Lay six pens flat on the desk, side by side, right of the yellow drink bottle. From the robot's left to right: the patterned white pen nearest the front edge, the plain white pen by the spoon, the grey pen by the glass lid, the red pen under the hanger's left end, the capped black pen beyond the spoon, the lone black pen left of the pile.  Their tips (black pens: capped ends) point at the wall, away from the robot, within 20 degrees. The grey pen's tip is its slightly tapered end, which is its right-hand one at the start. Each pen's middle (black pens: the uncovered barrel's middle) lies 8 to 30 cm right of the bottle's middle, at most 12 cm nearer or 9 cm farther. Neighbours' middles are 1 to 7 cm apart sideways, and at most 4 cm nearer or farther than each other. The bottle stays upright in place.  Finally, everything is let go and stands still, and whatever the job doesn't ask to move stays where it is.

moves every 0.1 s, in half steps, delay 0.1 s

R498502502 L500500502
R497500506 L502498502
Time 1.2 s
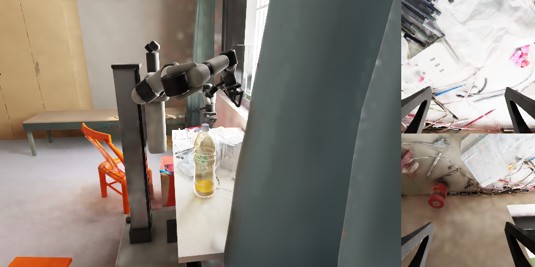C518 R538561532529595506488498599089e475525459 L512616618500600502485498599089e444555668

R484510516500496504500 L497498510500494498500e497452510
R475518525497494506500e503486506 L492498517500488500500e492428515
R454530547495488509460e515494512 L481496538504482500460
R444528562495484507460 L478496546502476498460
R426542582495478511460 L467500558504472500460
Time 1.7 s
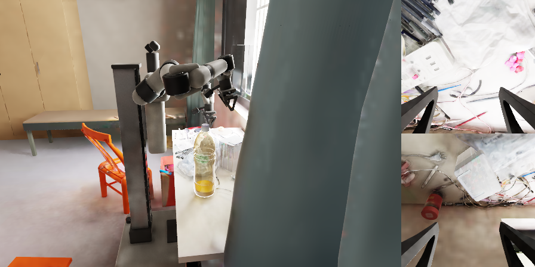C518 R530567538522597504482500598065e478526461 L510616622500600500475500597064e442542669

R414560590492476517469 L458504565504468502471
R405564599492474519485e562530552 L457500573506464503486
R409558600492474515500e563506564 L464494576506464501500
R415552598492474513500 L469492573504464499500
R415556602492476515500 L469494571502462496500
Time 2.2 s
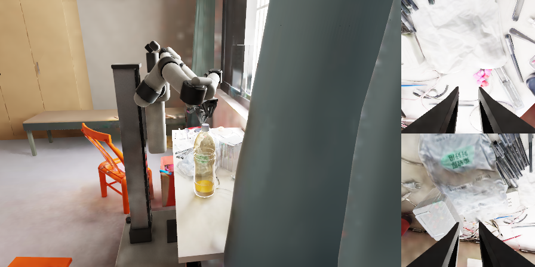C518 R505584559504600498461504592024e491536473 L499617636498600499447500585023e440509663

R414562596492476517500e568528601 L471496569502464496500e472466478
R423564589492476513500 L474500567504468499500e471482486
R436566581495480511500 L485508553502472496500
R435574573496482514500e535534595 L489516543500476496500
R447580556497486512500e524520582 L483528538500480498500
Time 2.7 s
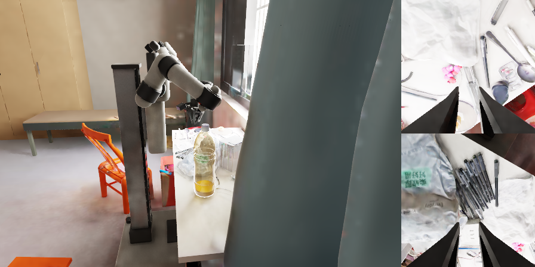C518 R484602580490599489443503582024e505546496 L492618650499600500426500567023e436502659

R461578552497490506500 L484536532500482498500
R468576546499492506500 L485542526500484500500e494530515
R461580542499492508500e506526567 L487542523500486500500e492536517
R468572534499492508500e506506563 L496536516500488498500
R478558534500492504500 L500528514500490496500
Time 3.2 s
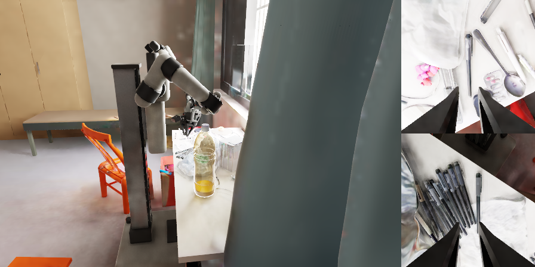C518 R474623589483597484436502577024e508554512 L487628658498600499416499555023e436506661

R488540529 L498524514500492498500
R483530520501498504500e502496536 L495520507
R489518511e505478529 L500510502
R503506508 L502506502
R501498508 L502504500
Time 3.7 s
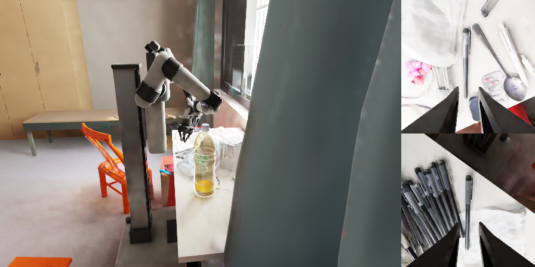C518 R471632593483597483433501574024e509554521 L487632660499600500414500551023e436509662

R499498506 L502502500
R500498504 L504502500
R500498504
R500498504
R500498504
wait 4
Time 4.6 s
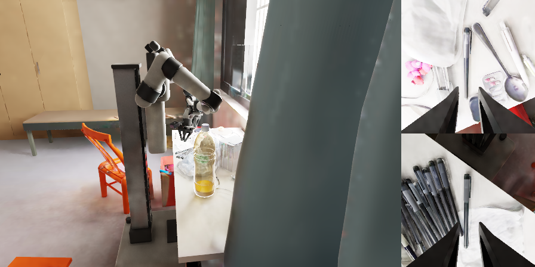C518 R470632594482597483433501574024e509554522 L487632660500600500414500551023e436510663

hold
R502502500 L502502502
R502504500 L502504502
R502514498 L507512509
R500524498e499498510 L512520516
R500538496500502498500e499504510 L520532521
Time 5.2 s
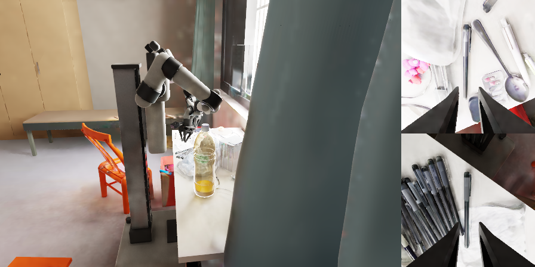C518 R470634594481597484434500575024e509554523 L488634663500600500413500550023e437513664

R503544494 L522538521500504500500
R504542497 L514544514
R497542496500500500500 L509544507
R494532497 L504536500
R496524500 L500528496
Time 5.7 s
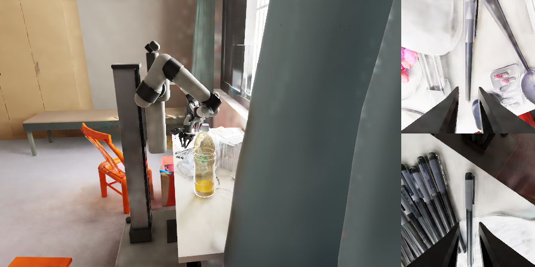C518 R471643593482597483435501576024e508557524 L492643668501600501414500551023e438522667

R496514500 L499516496
R498508500 L500506500
L502500502
hold
hold
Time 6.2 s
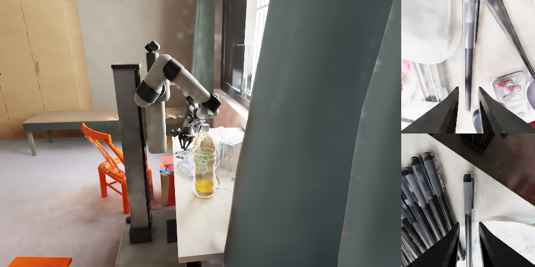C518 R471645593482597483435501576024e507558524 L492646667501600500414501551023e439526668

hold
hold
R500504500 L500504500
R500508498 L500506498500502502500
R500510498 L498510498
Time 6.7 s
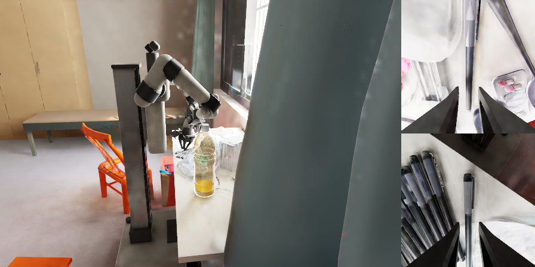C518 R471646593482597484435501576024e507559524 L492646667500600501414500551023e439526668

R500510500 L500510498
R500510500 L500510498
R500508500 L500508498
R500508500 L500508498
R500510500 L500508500
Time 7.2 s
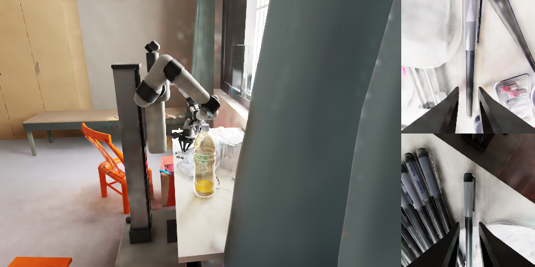C518 R471648592482597484435501576024e507560525 L492649667500600500414500552023e439528669

R500500500 L500500500
R500500500 L500500500
R500500498
R500498498
R500496498
R502494496
R500494498
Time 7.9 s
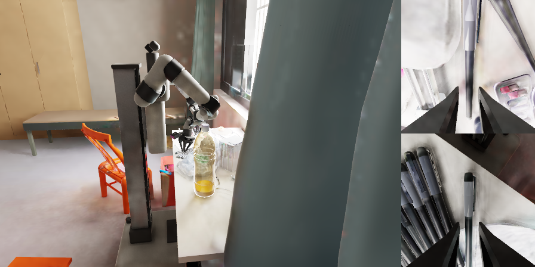C518 R471648593482597484434501575023e507560525 L492649667500600500415500552023e439529669

R500496498
R502496498
R502496498 L500498500
R502496498
R502496498
R502498496500500500476 L500498500500500500477
R502498496500500500476 L500498500500500500477
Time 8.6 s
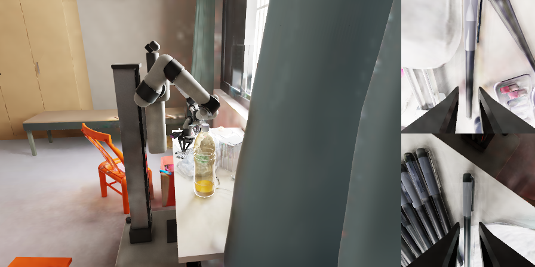C518 R470648593482597484434500575017e507560525 L492649667500600501415499552017e439529669

R502498496498502500489 L500498498500500500490
R502496498498502500493 L500498498500500500494
R502498498500500500493 L500498500500500500494
R502498498500500500493 L500500500500500500494
R502498498
R502496498
R502496498
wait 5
R498498500 L502498500
R498496500
R500482500
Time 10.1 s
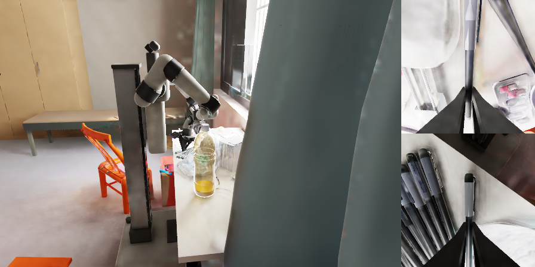C518 R470647592482597484434500575007e507559524 L492649668499600501415499552007e439529669

R504472499500502500493 L500498498
R514446498500508496493 L502494498
R521430493501514494493 L502490500
R534404488503522492493 L502482498
R545392481503528490493 L502474498
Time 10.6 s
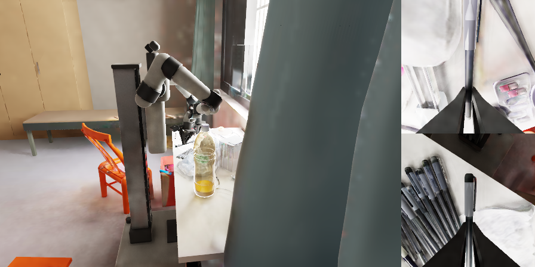C518 R472634593482598487439499580007e509551519 L492648667500600501414499552007e439528668

R558382473502534486493 L502462498
R565380466502540484493 L499456496498498502494
R568386452502544486493 L499442492496498503494
R572394440501548488493 L501436490494496503494
R574408420499552490493 L506428485494496503494
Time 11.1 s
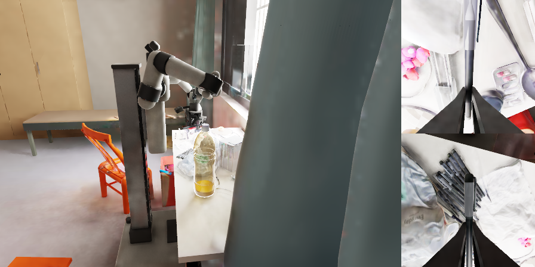C518 R485604586489599497469500595007e505530500 L494638665499600498414500551007e438520666

R576416409497554492493e419400405 L504426482491496505494
R579424395495558493493e400400411 L507426475487496504494
R585422396499558490493 L509428475487494504494
R582424393499558492493 L512432465483492506494
R578428391499560494493 L515434458481490508494
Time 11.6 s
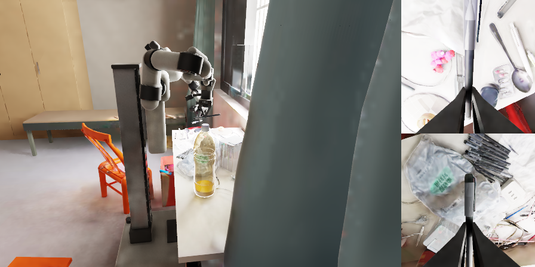C518 R506582561495600499521502598007e482508477 L495619657494599484411502545007e436509663

R570430386499562494493e390452462 L520440452477490507494
R565434379499562494493e395458473 L520444448475488507494
R552438375499564494493 L521448442473488509494
R538444372496566498493 L523450440473488509494
R519450363498568500493 L526452439471488508494
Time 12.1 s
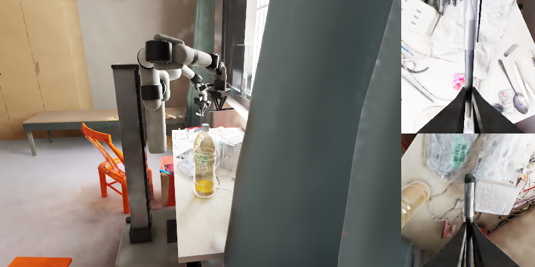C518 R520568536498600500564501577007e459500469 L499606644490592463407504535007e435507662

R505456358500568498493 L524452438471488508494
R494460352500570498493 L526450439471488508494
R488468353500572502493 L525450441472486511494
R481478359502572502493 L526450439471486510494
R474486366502572500493 L524450436471488508494
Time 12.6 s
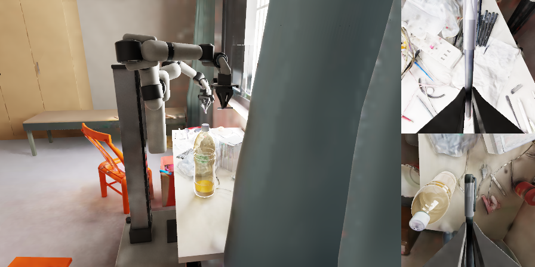C518 R521557497500600500598501520007e434501466 L505592628488577437402503521007e435509663

R465500375502572500493 L522450434471488508494
R463508379502572500493 L522450436471488510494
R458524384504570500493 L520450436471488510494
R456532386504570499493 L520452434471488510494
R456548396502570496493 L520450434471488510494
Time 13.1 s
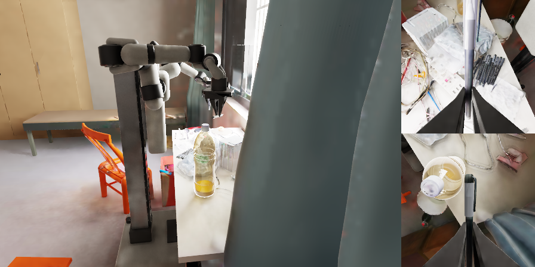C518 R512560468501600504591501459007e422504468 L511579612492557418400499509007e435512664

R459562404502568496493 L520452436469488510494
R461586421506564497493 L522450434469486510494
R467600425506562497493e510494501 L522450434471486510494
R472616434505558495493e525494497 L520450434471488510494
R475630439501554494493 L520450436469488510494
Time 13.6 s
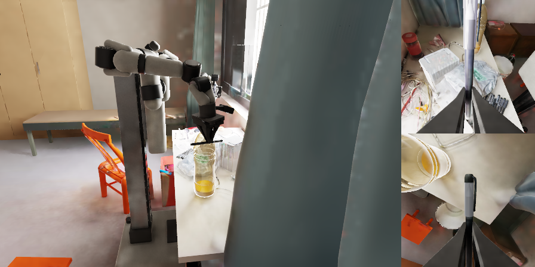C518 R505581447510599505555499416007e421505468 L517567596499533406400491498007e437517666

R481638445497546492493 L520452436469486510494
R498634451491538489493 L520450436471488510494
R508632453485530488493 L520452436471488510494
R510634453483524488493 L520452438471488510494
R511620461483516490493 L515458443472490511494
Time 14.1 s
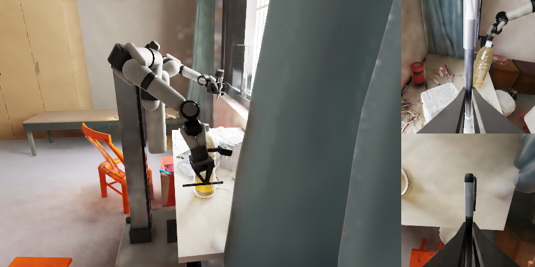C518 R503612434521598495524490403007e434506465 L523556583508509401402482490007e440522667

R506608466483512494493 L512462451477492509494e521516496
R503582476486508496493 L509474463483494506494e517506494
R498562486490506497493 L509472473490496501494
R499536492494504497493 L511478489494496497494
R497518492 L503494492
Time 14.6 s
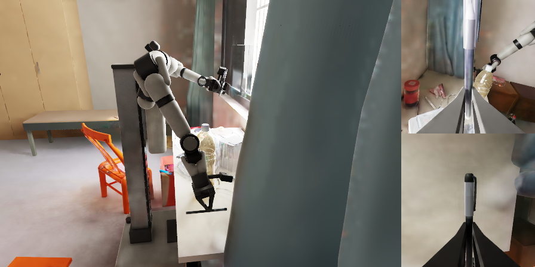C518 R505633427527594481513477404007e454513462 L525548573514495401404475488007e444526667

R499508496 L500498496
R500504498
hold
hold
hold
hold
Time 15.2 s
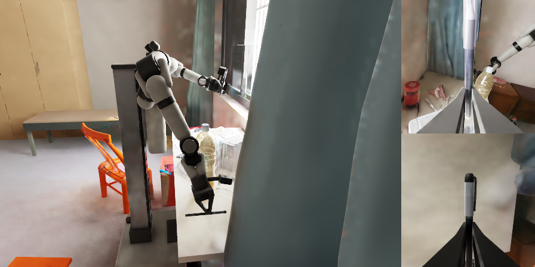C518 R505633427527594481513477404007e455514462 L525548573514494401404475488007e444526667

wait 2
R500502498
R499504496
R497514492
R497524488
R496536485
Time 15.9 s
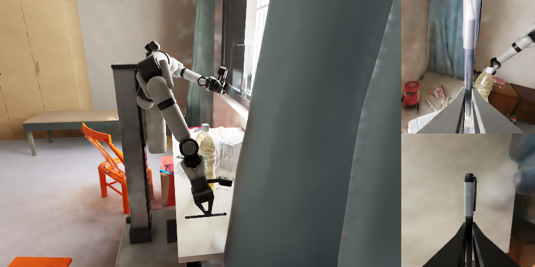C518 R504635425527594480513476404007e457516462 L525548573514494401404475488007e444526667

R500542484
R501542488
R503542494
R506532501
R506524503
